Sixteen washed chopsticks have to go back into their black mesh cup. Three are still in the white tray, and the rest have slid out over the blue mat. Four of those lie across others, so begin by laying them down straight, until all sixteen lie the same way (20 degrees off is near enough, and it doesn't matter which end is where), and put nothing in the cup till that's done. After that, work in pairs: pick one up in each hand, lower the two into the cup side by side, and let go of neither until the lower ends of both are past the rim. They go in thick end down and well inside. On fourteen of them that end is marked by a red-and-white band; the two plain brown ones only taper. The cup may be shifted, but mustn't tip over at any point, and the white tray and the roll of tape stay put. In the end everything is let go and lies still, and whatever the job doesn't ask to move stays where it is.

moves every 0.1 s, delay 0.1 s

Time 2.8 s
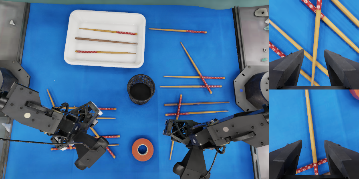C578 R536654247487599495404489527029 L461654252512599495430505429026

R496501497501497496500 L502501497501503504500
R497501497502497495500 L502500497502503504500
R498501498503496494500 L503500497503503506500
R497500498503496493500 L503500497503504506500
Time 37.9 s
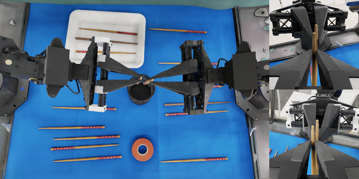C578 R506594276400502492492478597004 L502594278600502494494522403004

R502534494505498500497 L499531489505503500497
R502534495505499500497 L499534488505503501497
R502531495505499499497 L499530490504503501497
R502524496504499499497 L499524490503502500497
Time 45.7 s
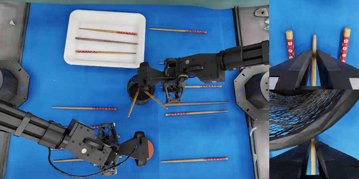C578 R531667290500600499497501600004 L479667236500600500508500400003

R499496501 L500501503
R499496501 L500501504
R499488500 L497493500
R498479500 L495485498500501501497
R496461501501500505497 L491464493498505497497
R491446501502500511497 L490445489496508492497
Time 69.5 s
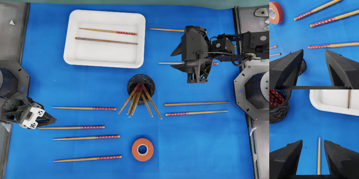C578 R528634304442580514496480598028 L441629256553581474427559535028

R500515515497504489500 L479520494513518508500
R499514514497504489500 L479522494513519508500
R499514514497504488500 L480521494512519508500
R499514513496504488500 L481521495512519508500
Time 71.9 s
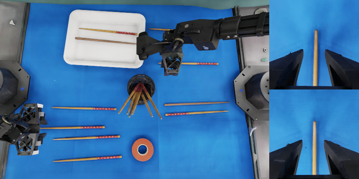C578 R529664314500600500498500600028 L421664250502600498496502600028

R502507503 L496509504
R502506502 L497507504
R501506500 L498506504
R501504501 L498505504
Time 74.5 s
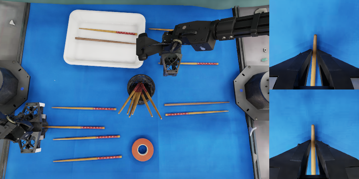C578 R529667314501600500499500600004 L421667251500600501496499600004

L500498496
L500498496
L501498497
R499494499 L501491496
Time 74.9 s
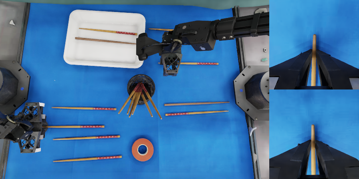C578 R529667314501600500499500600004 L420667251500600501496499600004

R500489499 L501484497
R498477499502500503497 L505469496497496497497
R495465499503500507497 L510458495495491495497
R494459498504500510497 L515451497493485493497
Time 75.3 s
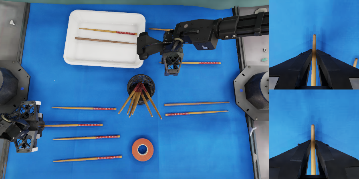C578 R530663314500600500500500600004 L419661252499600501494499600004

R495458495504499511497 L519448498492482491497
R495459493504499511497 L521449500491480491497
R495460493504499511497 L524449499491479491497
R495461492504498511497 L526451501491478491497
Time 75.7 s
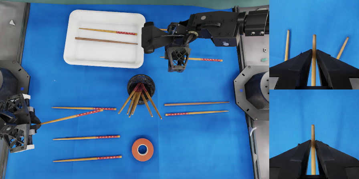C578 R528649314488599504500496600004 L424646253508600495472507596003

R495463491504498511497 L527452502491478491497
R494464489504498511497 L529454502491479491497
R494465489503498512497 L530454503491479491497
R493467488503497512497 L531456503490479491497
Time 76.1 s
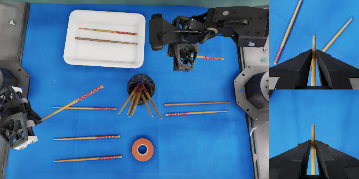C578 R527637311476597508499491600004 L432632256518598490449518584003

R492466489503498512497 L531457504490478490497
R492467488503497512497 L533458504490478490497
R492469488503497512497 L532459504490479490497
R492471488503497512497 L533460504490480490497
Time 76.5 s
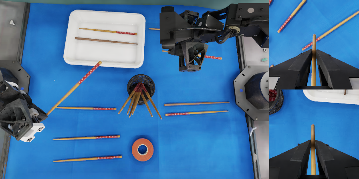C578 R525625308462592511498488599004 L441621258528595487431530566003

R491471487502497512497 L533461505489480489497
R491472488502497512497 L533463505489480489497
R491473488502497512497 L534464505488480489497
R491474487502498512497 L533466505488480489497
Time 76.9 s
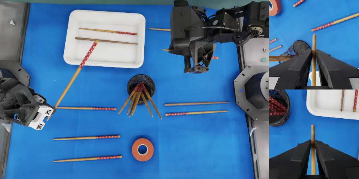C578 R523616305450586512496484599004 L450611261540591486420542543003

R490474486502497512497 L534466505488481488497
R490477486501497512497 L533466505487481488497
R490477486501497512497 L533466505487482487497
R491478486501497512497 L532468506487482487497
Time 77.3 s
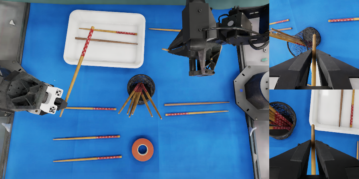C578 R520607301438578512496482598004 L459604264552585486417553518003

R491478486501497513497 L532469506486483487497
R490480487501497512497 L532470506486483487497
R490481486500497512497 L531470506485483486497
R490482486500497512497 L530471505485484486497
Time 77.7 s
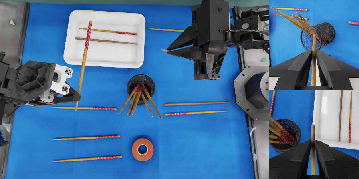C578 R518600297428568510495480598004 L468598267563576487422563491003

R491482486500496512497 L530470506484485485497
R491483486500496512497 L530471507484485485497
R490484486500497512497 L529472506483485485497
R490485486500497512497 L527473505483486485497
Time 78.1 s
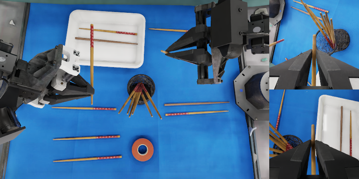C578 R516594293419558508495480598004 L477594270574566488435568466003

R490486486500496512497 L526474505483487485497
R491488486499496512497 L525477506483488486497
R491488486499497513497 L524479506482488486497
R491489486499497512497 L523481505482489485497
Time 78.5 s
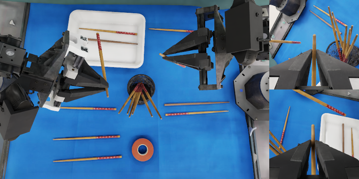C578 R513589289411546504494479598004 L485589272584553489451566444003

R491489485500496512497 L521482505482490485497
R492491486499496512497 L520482505482491485497
R492493487499497512497 L519483505480491485497
R492493487499497512497 L519483505480491485497
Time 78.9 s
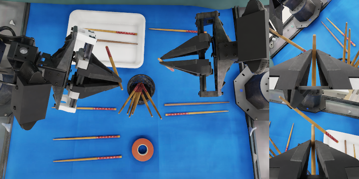C578 R511586285405533501494479598004 L492588274591539491467558426003

R492495487499497512497 L517484505480492485497
R494499490499498508497 L511486504487495489497
R494501490499498507497 L510485503487496489497
R494501490498498507497 L510485503486497488497
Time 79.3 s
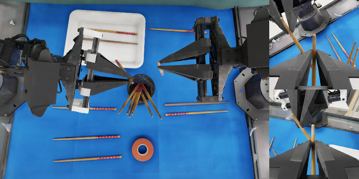C578 R509583282402520498493480598004 L496587276596527493481545413003

R494501491498499507497 L510485503488498488497
R494502492499498507497 L509485502490499488497
R494503492498498507497 L508486502489498488497
R494504492498498507497 L508487500488498488497
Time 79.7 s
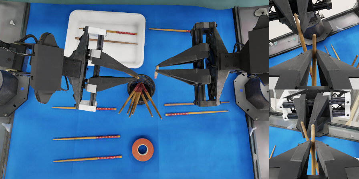C578 R508583280401512496494481598004 L499587277598517493488533406003

R495503492499498507497 L507485501487498488497
R495503492499498508497 L505485501486499487497
R496503494499499505497 L503485501490499490497
R497503496 L501484500495500493497
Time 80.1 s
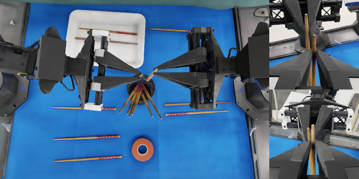C578 R507583278400503495494481598004 L501587278600507494493519402003

R498503496 L500486499498500495497
R498504497 L500486499499500495497
R498504497 L500485499499500495497
R498504496 L500486498500501496497
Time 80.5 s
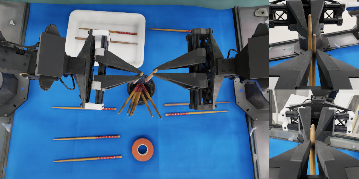C578 R507583278400501495495482598004 L502586278600505494493517402003

R499502497 L500489499500501497497
L501488498500501497497
L500490500
L500491501
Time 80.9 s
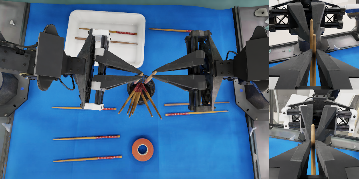C578 R507583277400502494494482598004 L502585278600503493493517402003

L500494501
L500498501
hold
hold
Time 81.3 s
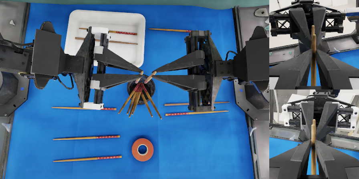C578 R507583277400502494494482598004 L502584278600502493493517402003

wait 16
R500512499501499500497 L500511498502500500497
R500523498503499500497 L500522497503500500497
R500534498504499500497 L501539496504500501497
R500541497504499499497 L500550494505501502497
R501530497504499500497 L499541493504502503497
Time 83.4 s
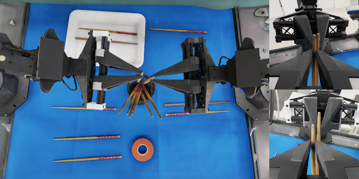C578 R506592277400502493493479597004 L502589278600499494495520402003

R501528496503499500497 L499538492504502503497
R501530496504499500497 L499541493504502503497
R501529497503499499497 L498538492504502503497
R501522498502499499497 L497533493504501503497
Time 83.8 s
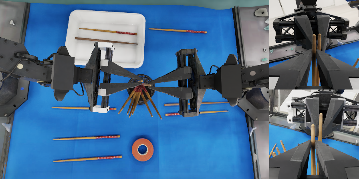C578 R506602276400502492492474596004 L503599278600500494494524403003

R502515499 L497525494503501503497
R502510499501499500497 L497520494502501503497
R502506500 L497516495501501502497
R501504500 L497514496
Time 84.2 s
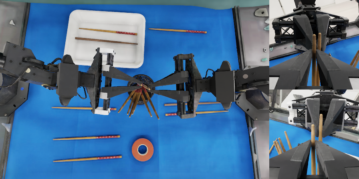C578 R506606275400502491491472596004 L503604277600500493494527404003

R501503501500501499516 L498512495501501503517
R502503501500501499516 L497511495501501503517
R502502500500500500512 L497510495501501503512
R502502500 L497510495501501503500
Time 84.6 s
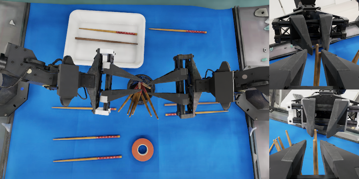C578 R506607275400503492491472596018 L503604277600500493494527404018

L498509496
L498507498
L499505500
R507493499 L493494499
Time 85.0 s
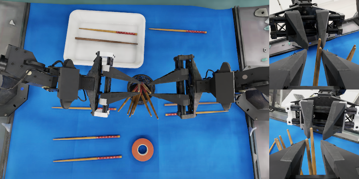C578 R507607275400502491491472595018 L502607276600502493492527404018

R514486498 L486485497
R515485497504500498500 L484483497503501501500
R512489496509499496500 L486486496506502502500
R515493496514498493500 L482492496511503505500
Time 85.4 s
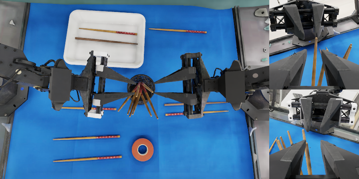C578 R510604275400504492491470595018 L498604275600505492491529405018

R519496496518497491500 L478493493514504507500
R523500496519496491507 L474497489515505509510
R525503496520495490507 L472501488515506509510
R525507497519494490500 L472505487515507508506
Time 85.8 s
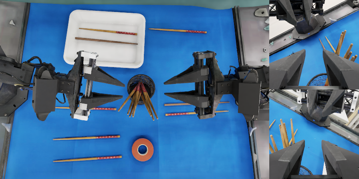C578 R517603274402516491484450585023 L491603272598516489483545412025

R524509497519494490500 L474508488515508508500
R523512498519493490500 L475508488515509508500
R522512497519493490500 L475510488516509508500
R522514498519493490500 L476511488516509508500
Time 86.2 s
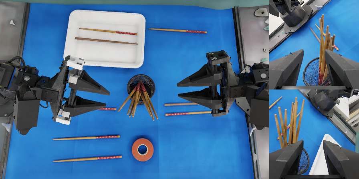C578 R526606274405529490472433568025 L481607268594529484469558425027

R521514498518493490500 L477512487515510508500
R520515498518492490500 L478513488515510508500
R520516498519492489500 L478513488515511508500
R519516499519491490500 L479514488515512508500
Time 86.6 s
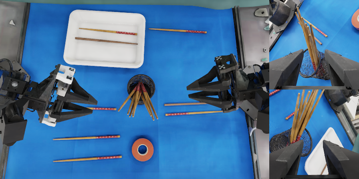C578 R533611274410541488458423548025 L473611263588542479454568442027

R518517499520490490500 L479515488515512508500
R518517499519489490500 L480515488514513508500
R517517499518488489500 L480515488514513507500
R517518499517488489500 L481514489513513507500
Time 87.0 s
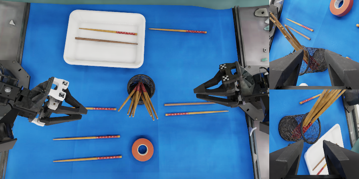C578 R540616275416554490446419523025 L466616259580554475441573466027

R516517498516488490500 L481516489514513507500
R517517498515487490500 L481516489514514507500
R516518498516486489500 L481516489514514507500
R516518499515487489500 L482516490514515507500
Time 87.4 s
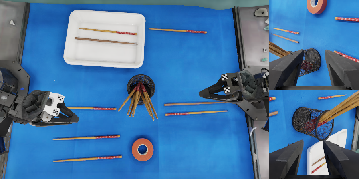C578 R545622275424564490436424496025 L459621255571565473431572491027

R515517499514486489500 L483516490513515507500
R514518499514485489500 L484516491513515507500
R514518499514485489500 L485515489513515507500
R514519499514484489500 L486514489513516506500
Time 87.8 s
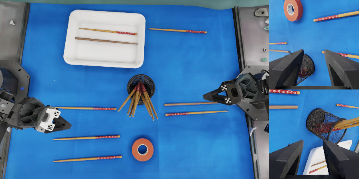C578 R550627275433574491431434471025 L452627252560575472426565517027

R514519499513484488500 L487514489513517506500
R514520499512484488500 L488513490512517506500
R513520499512483488500 L489513490511517506500
R512519499511483488500 L489513490511517506500
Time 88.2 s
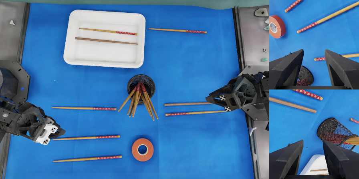C578 R555633275444582492432449447025 L447633249548584474428555544027

R513519499511482487500 L489514490511517506500
R512519499510482488500 L489514490511517506500
R511518499510482488500 L490514491511517506500
R510517499510482488500 L490515492511517506500
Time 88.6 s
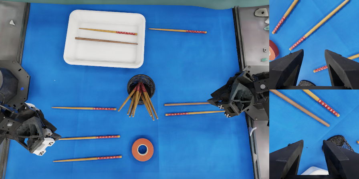C578 R559639275456590493441466427025 L442639246536590477437542566027

R509517499509481488500 L491514492511518506500
R508515499508480488500 L491515492510518506500
R507515499507480489500 L492515493510518506500
R506514500507481489500 L492515493510517506500
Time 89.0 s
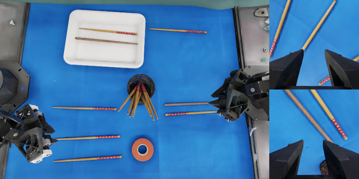C578 R562645275469595495457482412025 L438644244524595482452528583027

R505515500506481489500 L493515494510517507500
R504514500506481488500 L494516495509517507500
R504514499505481488500 L495516495509517508500
R503514500504481488500 L495517496509516508500
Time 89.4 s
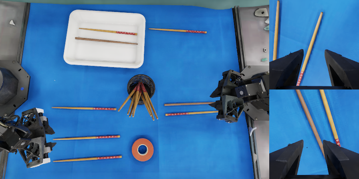C578 R564651275482598498478493403025 L435650242513599490471514595027

R503514500504480488500 L496516496508516508500
R501511500503482489500 L498513497507514507500
R500508500502484490500 L499510498506512507500
R501513500501490493500 L500513499504507505500
